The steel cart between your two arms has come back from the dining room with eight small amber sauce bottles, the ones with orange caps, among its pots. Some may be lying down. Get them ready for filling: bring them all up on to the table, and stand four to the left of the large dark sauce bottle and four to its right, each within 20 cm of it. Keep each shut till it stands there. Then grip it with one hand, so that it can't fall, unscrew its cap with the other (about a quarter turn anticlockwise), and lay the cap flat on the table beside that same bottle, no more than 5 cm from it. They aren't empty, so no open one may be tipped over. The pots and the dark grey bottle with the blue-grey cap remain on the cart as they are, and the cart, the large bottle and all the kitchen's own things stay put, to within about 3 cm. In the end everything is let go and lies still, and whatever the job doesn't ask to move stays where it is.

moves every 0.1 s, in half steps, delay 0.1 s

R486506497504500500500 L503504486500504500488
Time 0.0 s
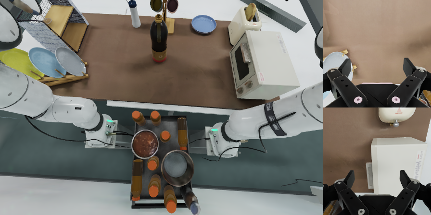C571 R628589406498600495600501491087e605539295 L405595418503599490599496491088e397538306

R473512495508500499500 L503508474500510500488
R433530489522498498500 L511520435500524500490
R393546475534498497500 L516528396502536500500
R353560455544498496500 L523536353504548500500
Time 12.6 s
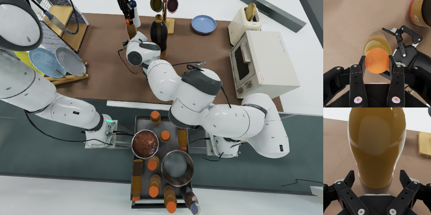C571 R452656428482546587598499520087e524592286 L452624424500600499560499420042e406541315

R502496496 L502498496
R502496496 L502498496
R502498496
R502498496
R502498496
R502498496
R502498496
R504498496
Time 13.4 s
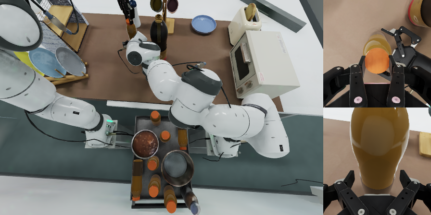C571 R451656428482546587598500521087e524592286 L452623424500600499560499420042e406541315

R504498498
R504498498
R506498499
R506498499 L500508500
R506498499 L498512500
R506498497 L498516500502500500490
R504500498 L498520502
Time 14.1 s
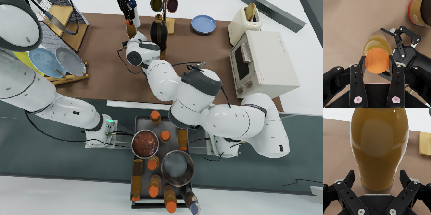C571 R451656428482546587598500521087e524592286 L452624423500600498560499420042e406541315

R504500498 L500520504
R504500498 L501520508506500499490
L503514508506500497490
L503508508506500497490
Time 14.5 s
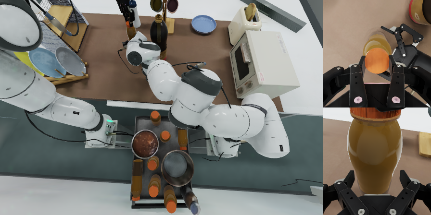C571 R452656427482546587598499520087e524592286 L452626423500600498560499420042e406541314

L503508508
L503508508
L503508508504500498518
L503508508504500498518
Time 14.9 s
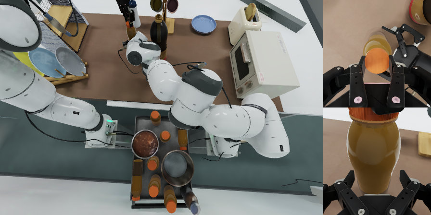C571 R452656427482546587598500520087e524591286 L452626423500600499560499420042e406541314

L503508508504500498518
L500508504502500500511
L500506500
hold
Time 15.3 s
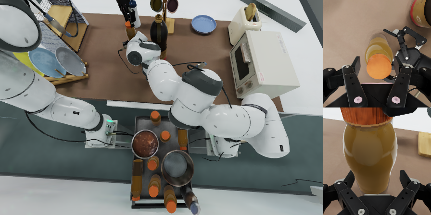C571 R452656427482546587598500520087e524591286 L452627424500600501560500420060e406541314

hold
hold
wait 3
R498500500500498500460 L500500500500500500460
R498500500500498500460 L500500500500500500460
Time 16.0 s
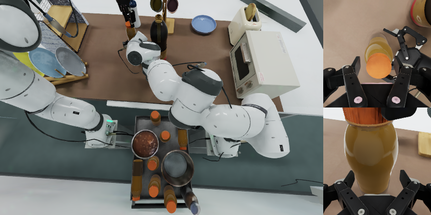C571 R452656427482546587598499520086e524591286 L452627424500600501560500420057e406541314

R498502500500498500460 L500500500500500500460
R500502500500500500460 L500500500500500500460
R504502504498502498460 L498500498500500500460
R504502504498502498460 L498500500500500500460
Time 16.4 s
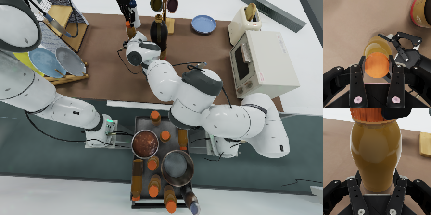C571 R451656427481546587598500521061e524591286 L452627424500600501560501420042e406541314

R504502504500502498460
R504502504
R504502504
R504502504
R504502504
R502504504 L498500498500484500490
R502506504 L498498498498468500490
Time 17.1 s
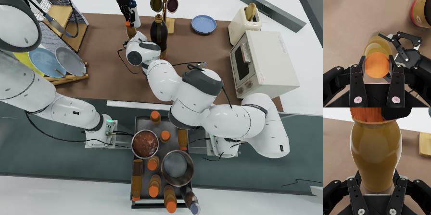C571 R452655427482546587598499521061e525591286 L453627424500600501561501421042e406541314

R502506504 L498498498498438500490
R502506502 L496498498498418500490
R502506502 L498498498498398500490
R502506504 L498498498498386500490
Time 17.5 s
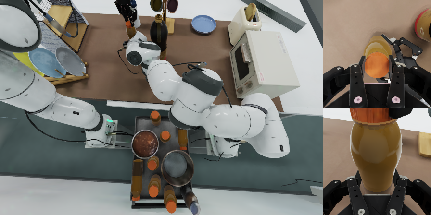C571 R452655427482546587598499521061e525591286 L452627424500600501586500449042e406541314

R502506504 L500498498498382502490
R500506502 L502498496498382502490
R500506502 L504498496498388502490
R500506502 L504498496498394500490
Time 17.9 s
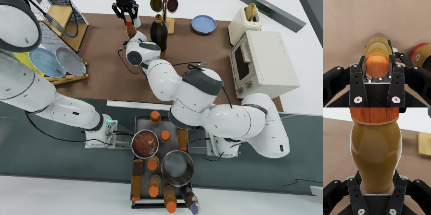C571 R452655427482546587598499520061e525591286 L451627425499600502600501509042e406541314

R498506502 L505500493496406500490
R498506500 L505500493496414500490
R498506500 L507500493496420500490
R496506500 L507500493496424500490
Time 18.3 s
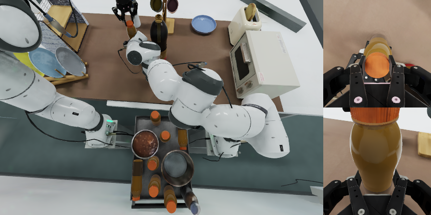C571 R452656427483546587598499520061e525591286 L451627425499600502584500554042e406541314

R496506498 L507500493494430501490
R496506498 L509502493494436499490
R496504498 L510500495494452499490
R496504498 L510498495494468499490
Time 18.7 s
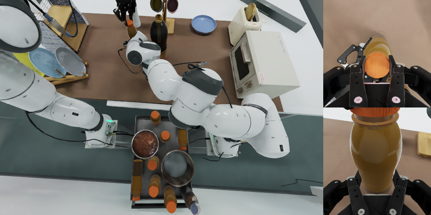C571 R452656427483546587598499520061e525591286 L451626424498600502561500579042e406541313

R496504498 L510490497494482499490
R496504498 L512480497494492499490
R496504498 L512470497494496499490
R496504498 L512464497
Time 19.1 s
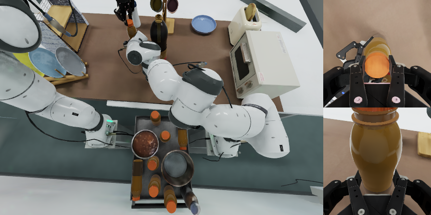C571 R452656427483546587598499520061e525591286 L451624424498600501555500583042e406541313

R496504498 L512472497
R496504498 L512480497
R496504498 L512490497
R496504498 L512494497
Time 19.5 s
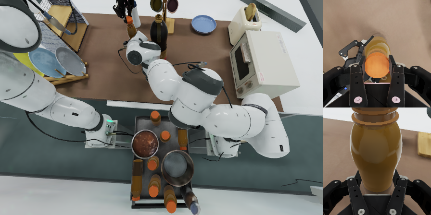C571 R452656427483546587598499520061e525591286 L451621424498600501555500584042e406541313

R496504498 L512496497
R496504498 L512496497
R496504498 L512496499
R496504498 L510498501
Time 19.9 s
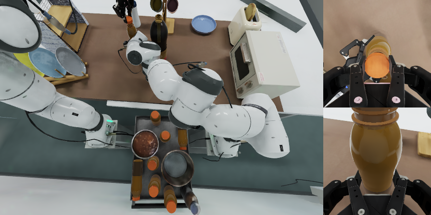C571 R452656427483546587598499520061e525591286 L451621424497600500555501584042e406541313

R496504498 L508502503
R496504498 L507504505
R496504498 L505506506
R496504498 L503506506
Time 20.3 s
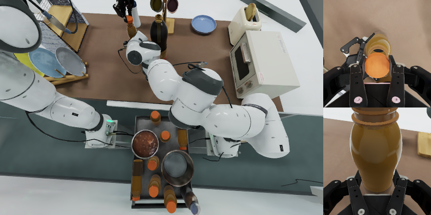C571 R452656427483546587598499520061e525591286 L452620423498600499554501584042e406541314

R496504498 L502506504
R496504498 L500502504
R496504498 L500500502
R496504498
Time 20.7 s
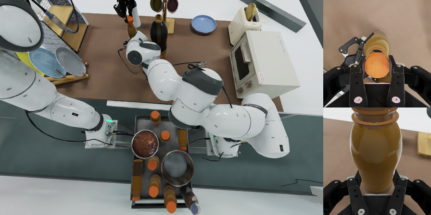C571 R452656427483546587598499520061e525591286 L452621424499600499554502584042e407541315

R496504498
R496504498
R496504498
R496504498
R496504498500498500527 L484500504
R496504498500498500527 L469498509500498500490
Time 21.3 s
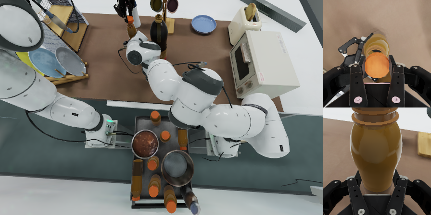C571 R452656427483546587598499520061e525591286 L452621424499600499554502584042e406542315

R498504484500498500527 L434498523500494498490
R501498472500498502520 L403498536500492496490
R510480437502496502508 L399516536497490494490
R518466400500496504500 L409534533497490492490
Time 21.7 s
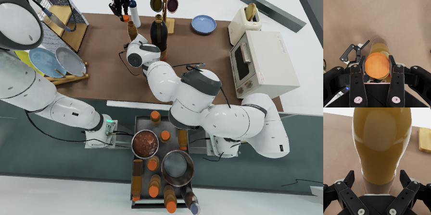C571 R452661425483548586598497521087e524592282 L441621428499600499550502586042e405542316

R530456356498492504500 L444580522497490492490
R540450325492490505500 L475622513499488492490
R563450309486488505500 L495666507499488492490
R582454303480486504500 L502692500499486492490
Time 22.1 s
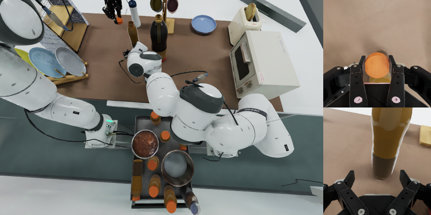C571 R453658405479547586596495526087e525587267 L434634431503600496545502589042e404543320

R617462321476484504500 L506696495501486494490
R643474341474482501500 L507692493502486496490
R673484378474480499500 L507658493504490498490
R691494404474478497500 L511626493504492500490
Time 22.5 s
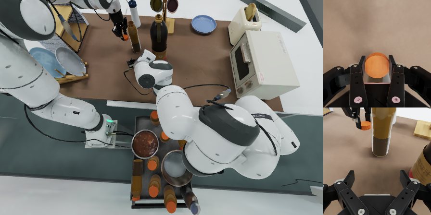C571 R467652385473551582594497533087e534575251 L435663431506600495541502591042e406547327

R690502430474480497500 L512584495504496500490
R679510444474480497500 L512554497
R636516450476484498500 L510526497504496498490
R596520452478486500500 L508510499506496497490
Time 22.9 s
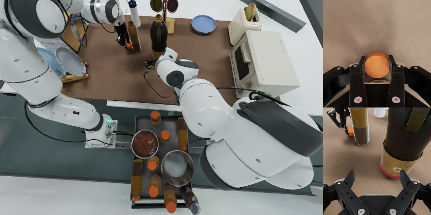C571 R493649382470556577592495539087e544563249 L436674430506600494540503592042e407550332

R552522455480488502500 L506504499506496499490
R524520455484490504500 L504502498
R510518459486492503500 L504502496
R506518461488492503500 L504502496
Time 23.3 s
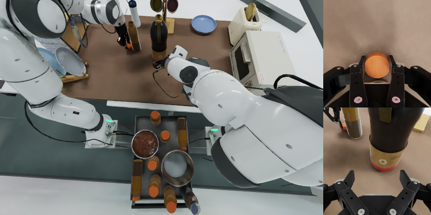C571 R499649380469559574591497541087e548557252 L436674431506600495539502592042e407550332

R506518463490492503500 L503502494
R508518465490494503500 L501500494
R509514469490494503500 L497496494
R506510479492496503500 L497496494
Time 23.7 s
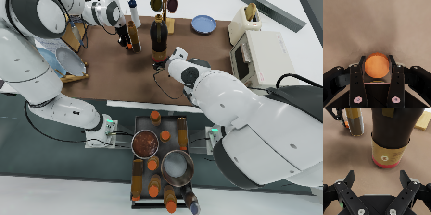C571 R499651377467561572590498543087e550556252 L437675431506600497538500592042e407550332

R501504488494498503500 L497496494
L497496494
L496496498
R498498504 L494496501
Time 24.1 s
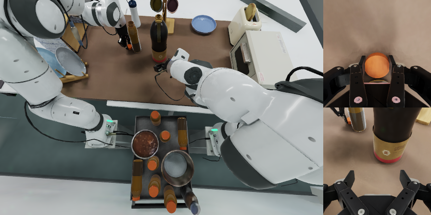C571 R500652375465562570590501544087e552553254 L437675430507600497538500592042e407550331

R499498506 L494496503
R501498506 L494498503
R501498506 L494498503
R501498506 L496500502
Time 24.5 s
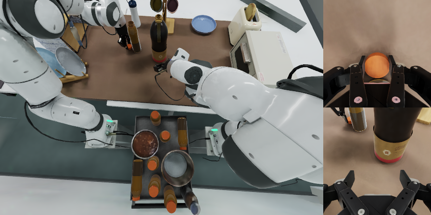C571 R500652375465563570590501544087e552553254 L437675430506600497538500592042e407550331

R501498506
R501498506
R501498506
R501498506
R499498510506502497500 L502500500498500500520
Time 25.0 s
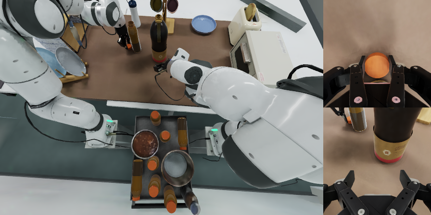C571 R500652375465563570590501544087e552553254 L436675430506600497538500592042e407550331

R497498514508502495500 L502500500498500498520
R497498514508502495500 L500484500498500498520
R497500514506502497500 L498470502498500500513
R499500510 L491450491
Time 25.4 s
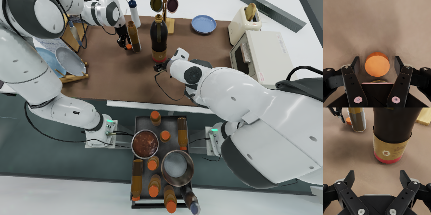C571 R500652376466562571590499544087e552553254 L436674430506600497538500592062e407549330

R499502510 L482436482
R497502508 L462430446500502500500
R497502508 L445430413500506500500
R497500506 L449438373500520500514
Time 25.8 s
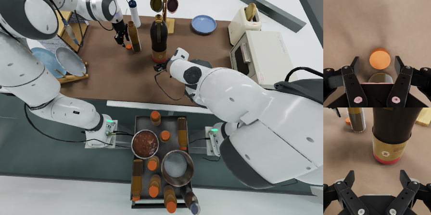C571 R500652376466562571590499544087e551554253 L433665427506600497538501593062e405545323

R497500506 L460440345500536500514
R498498504 L499450331500560500512
L531458326502580500500
L561466327504594500500
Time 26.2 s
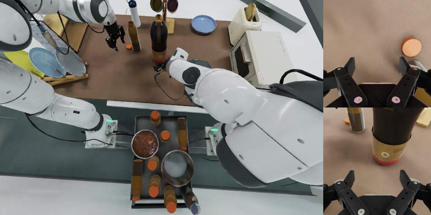C571 R500652377467561572590497544087e550555253 L430657406504600495558502582076e401539306

R498498498 L575472330504600500500
R498498496 L580474333504602500500
L578472335504604498500
L576470339504606498500
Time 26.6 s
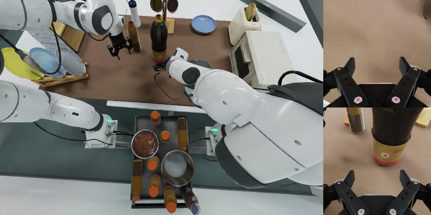C571 R499652377467561572590498543087e550556253 L443654382500600495590502544076e398536287

Re509492505 L576468339504606496500
Re509490505 L578468339504604496500
R502502496 L580468339501604494500
R503504494 L584468339501604492500
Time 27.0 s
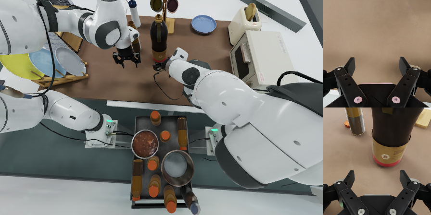C571 R499651378467560573591499542087e549556253 L454651359496600497600504493076e392538273

R506504495 L586466338499604490500
R506504495 L586466338497604490500
R506504495 L586466336497606490500
R503504494 L588468336495606488500
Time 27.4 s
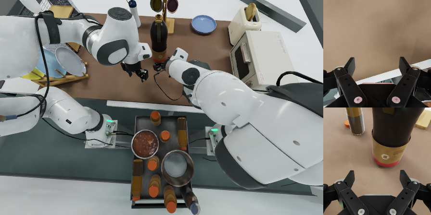C571 R499651378467560573590497543087e549556253 L466647337494600500583505445076e383540266

R499502494 L588468336495606488500
R497502494 L587474332493600491500
R497500494 L587478328493594491500
R500500496 L582492333491572493500
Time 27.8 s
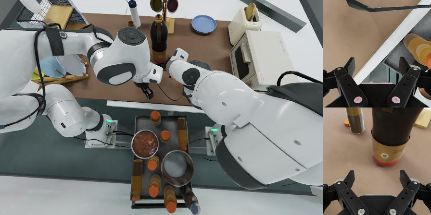C571 R499652377467560572590498543087e550555253 L478645314496600503547504412076e377542265

L576504341491552493500
L564512377491532495500
L555516408489518495500
L544512443487510495500
